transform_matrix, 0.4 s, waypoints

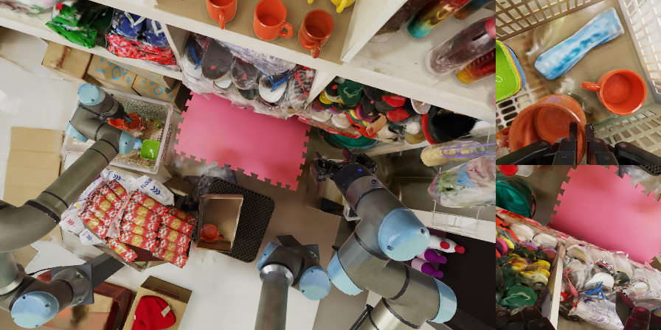R 428 -476 501, 55 6 -84, -7 100 2, 71. L 698 241 -36, -1 1 -100, 64 77 0, 10. Camera 373 -228 1202, 6 -5 -100, -8 -100 4
right matrix: -0.835 -0.074 0.545 0.428 -0.051 0.997 0.058 -0.476 -0.548 0.020 -0.836 0.501; gripper: 0.071
left matrix: -0.769 0.639 -0.014 0.698 0.639 0.769 0.005 0.241 0.014 -0.005 -1.000 -0.036; gripper: 0.010

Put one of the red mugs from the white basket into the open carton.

right matrix: -0.767 -0.157 0.622 0.499 -0.109 0.987 0.115 -0.403 -0.632 0.020 -0.774 0.596; gripper: 0.055
left matrix: -0.769 0.639 -0.008 0.695 0.639 0.769 0.003 0.240 0.007 -0.003 -1.000 0.104; gripper: 0.000
